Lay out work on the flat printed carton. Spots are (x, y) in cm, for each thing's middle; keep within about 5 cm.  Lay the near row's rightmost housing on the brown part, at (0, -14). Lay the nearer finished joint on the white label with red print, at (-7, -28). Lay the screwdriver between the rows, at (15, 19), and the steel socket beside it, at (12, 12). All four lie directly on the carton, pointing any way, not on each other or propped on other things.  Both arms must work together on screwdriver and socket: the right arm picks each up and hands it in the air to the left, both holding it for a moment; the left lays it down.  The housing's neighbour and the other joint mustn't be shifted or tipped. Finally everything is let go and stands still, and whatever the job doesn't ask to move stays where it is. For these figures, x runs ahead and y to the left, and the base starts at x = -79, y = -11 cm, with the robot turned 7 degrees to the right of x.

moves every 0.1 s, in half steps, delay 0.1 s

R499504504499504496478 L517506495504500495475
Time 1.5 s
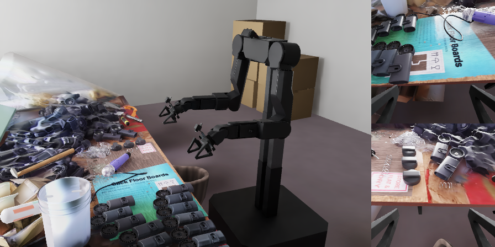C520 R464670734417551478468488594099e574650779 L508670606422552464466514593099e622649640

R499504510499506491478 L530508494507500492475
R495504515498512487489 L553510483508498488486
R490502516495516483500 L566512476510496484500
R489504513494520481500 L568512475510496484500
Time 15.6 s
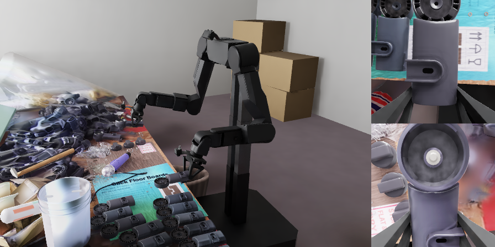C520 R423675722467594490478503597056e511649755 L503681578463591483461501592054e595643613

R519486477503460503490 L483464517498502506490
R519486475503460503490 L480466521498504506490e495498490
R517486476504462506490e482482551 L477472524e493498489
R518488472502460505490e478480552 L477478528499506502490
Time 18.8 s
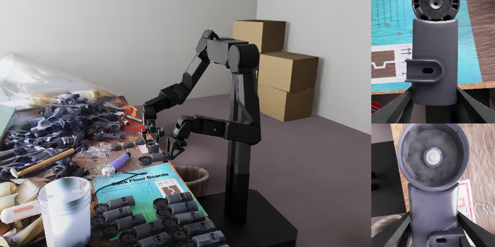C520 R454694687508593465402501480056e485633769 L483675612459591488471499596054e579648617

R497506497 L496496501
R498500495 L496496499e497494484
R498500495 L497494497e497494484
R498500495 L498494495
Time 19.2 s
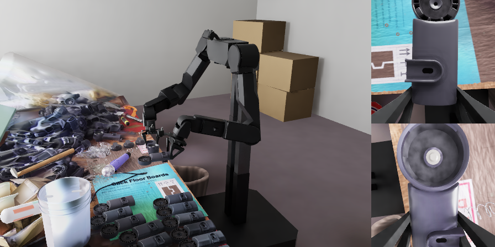C520 R454695687508593465402501480056e485633768 L482675613459591488471499596054e579648617

R498500495 L501498492
R497500497 L501498496
hold
hold
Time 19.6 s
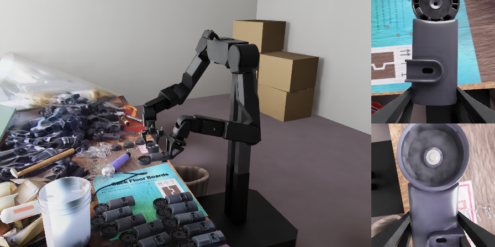C520 R454695687508593465402500480056e485633768 L482674613459591488471500596053e579647616

hold
hold
hold
R499500502499500502517
R499500502500500500517
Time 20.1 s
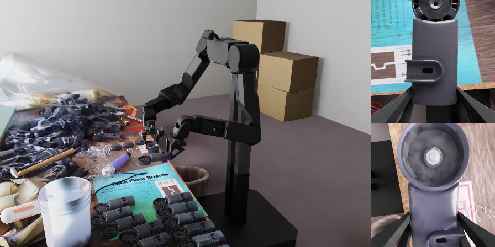C520 R454695687507593465402500479056e485632768 L482674612459591488471500596053e579647616

R501500503500500500516
hold
hold
hold
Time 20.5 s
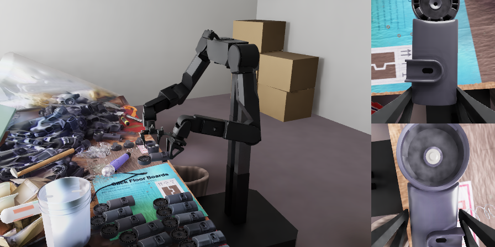C520 R453695687507593465402500479071e485632768 L482674612459590488471500596053e579647615

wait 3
R500480500
R500460500
R497436497 L493502519
R492424504 L487502536
R488422509499504504500 L480504557
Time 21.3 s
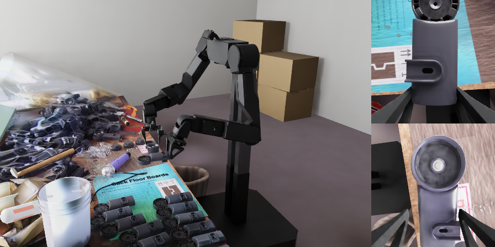C520 R455688686509594466402502479071e485632769 L482674613459590487471501596053e578647616

R485420507496506505500 L475506576
R478430520496516505500 L473508584e466514543
R471440534498528506500 L475510578e466512541
R470462549499536504500 L476512574
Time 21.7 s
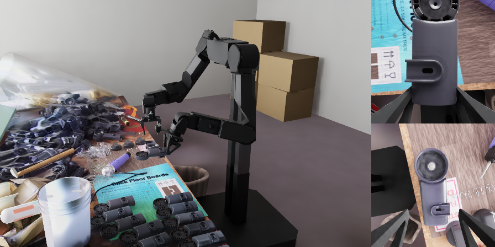C520 R452675689505594465401501488071e485630774 L477674625458590487471500596053e573650623

R481484555497538501500e522486557 L477514577
R482496557498538499500e522484557 L476516581
R478494562501536503500 L475516578
R482496551499538502500 L481528567
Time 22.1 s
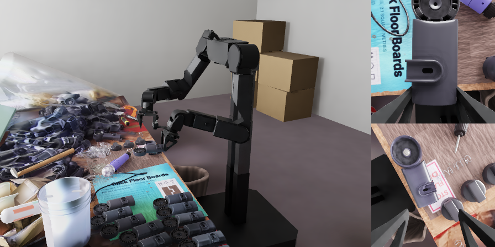C520 R446671699494593465401500517071e489628783 L473675638458590487471500596053e568652631

R483494549499538502500 L483542560
R477494553499538502500e523492536 L494558536
R475494559499540502500e521486537 L502568524
R476494562502538501500 L510570514500500494490
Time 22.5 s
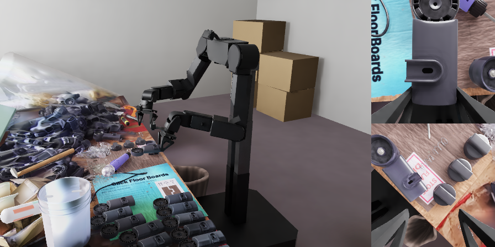C520 R441671708484593467410500544071e495629788 L468681646456589487471500596053e564653637

R481496553500538500500 L514574515503500492490e504500499
R478496550499538502500 L516562516503500492490e503500497
R478496552499538502500 L518550510499502491490
R480498552499538502500e519498517 L515540501500500494490
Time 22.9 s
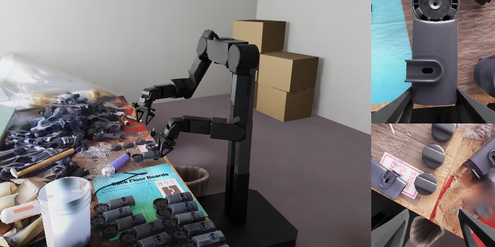C520 R436670719475593473426500568071e499629792 L468690648456589488472499596053e564653637

R478498552499538502500e514496515 L515538501
R480500552499538502500 L515530501500498494490
R476502557499540502500 L515522501500498494490
R479504554500540500475 L514516503e501498490
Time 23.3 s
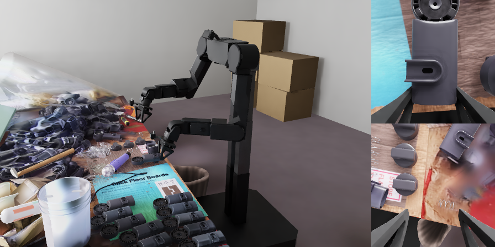C520 R432670730468593481449500586071e502629794 L468693648457590488472500596053e564653637

R478506550500540500475 L511514504e500498487
R480510546498540499487e504506495 L508512501497504497516
R482516551499540497500e501502498 L502508501499502497516
R479514554501540498500 L502506501501500498514
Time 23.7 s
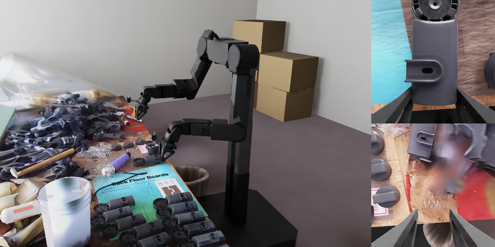C520 R427670739463592491475500597045e504631793 L470695648459590488471500596059e564652635

R475512553501540498500 L502504501
R473512552498540499500 L502488501
R473512548498540499500 L502472501
R469510551500542500500 L497448501
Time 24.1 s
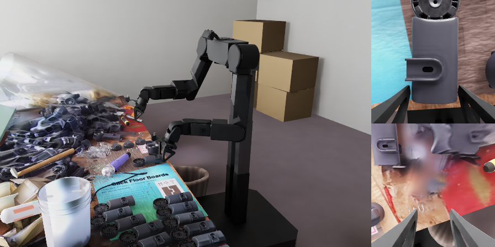C520 R423673750463593501503500600046e504632792 L471695648461591488471500596067e564652635

R470510549497542501500e480500484 L492430499
R471512547497542501500e478500484 L492424497497500508500
R472514550501540498500 L494426498498500506500
R472516550501540498500 L497430503e484494480
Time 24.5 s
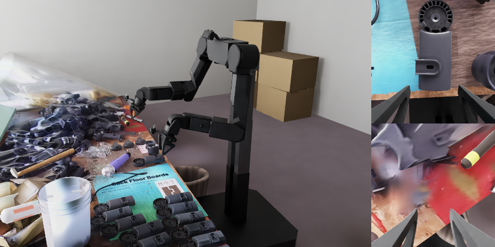C520 R418675761464593512532500595046e502633788 L470684648461591488471500596067e563652634

R473518548498542499500 L494428500500502506500e482494479
R473518552498542499500 L493440495497502508500
R474518550498542499500 L496454499
R473516552498542499500 L501476503
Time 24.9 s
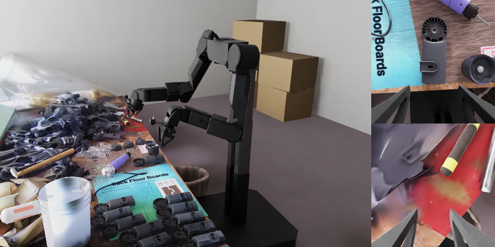C520 R413678771469593521558500582046e497633783 L470673648460591488471500596067e560651632

R475518548498542499500 L499486502
R486514529499526497500 L499492502
R490514522497522497500 L499494502
R488514528499526497500 L499494502
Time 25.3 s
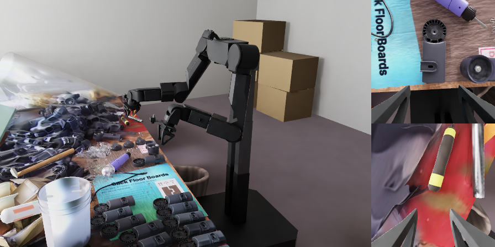C520 R409680779474593528575500567046e491632778 L470671648459590488471500596067e559651632

R484512528498526499500 L499494502
R490508516498516499500 L500496500
R499512510497514497500
R497512509496514499500
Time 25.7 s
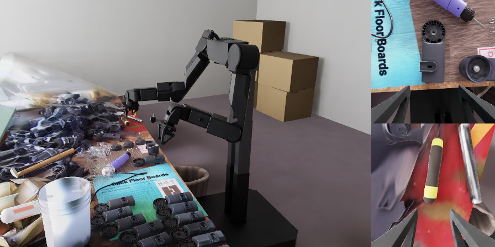C520 R407681784479592532583500556046e487631775 L469670648459590488471500596067e559651632

R491508507496514501500
R491506507496512499500
R494508506496512499500
R494508506496512499500
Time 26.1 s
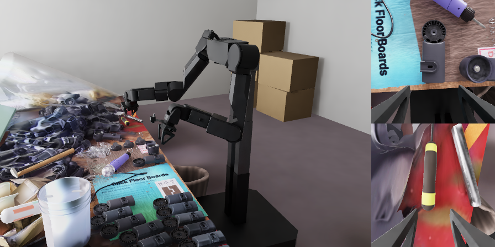C520 R405682787481592534587500549046e485630774 L470670648459590488471500596067e559651632

R497510503496512499500
R498508499496508499500
R500506494
R500504494
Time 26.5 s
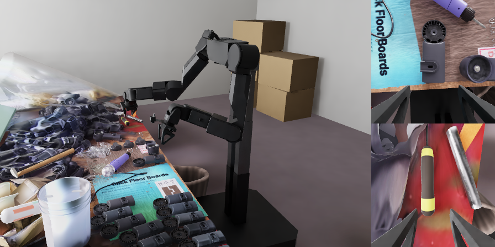C520 R404683789484592535590500544046e482629772 L470670648459590487471500596067e559651631

R498504493
R498504493
R499504491
R498500493
R499500496
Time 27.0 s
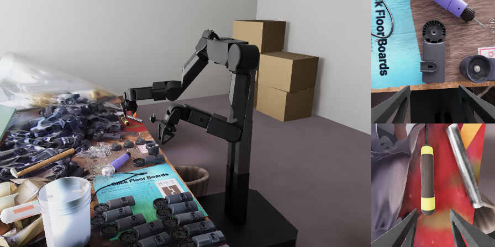C520 R404683789484593534590500543046e482629772 L470670648459590487471500596067e559651631

hold
hold
R492510497
R484520497500498500500
R486532497
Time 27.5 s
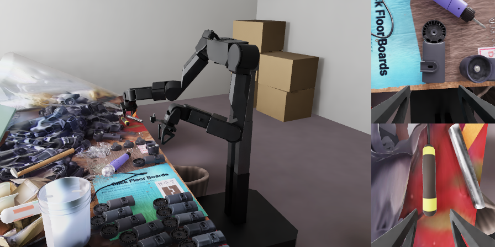C520 R403684788483593534590501543046e481629771 L470670648459590487471500596067e559651631

R493540502
R502542507
R506538506
R506532506
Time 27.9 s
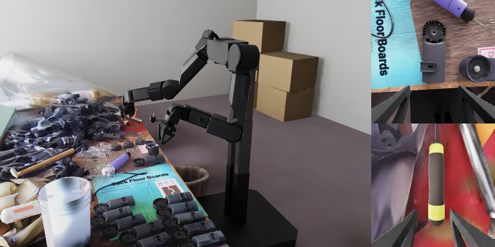C520 R400690789482593534590501544046e478627768 L470670648459590487471500596067e559651631

R506520502
R504516501
R499514502
R501518503
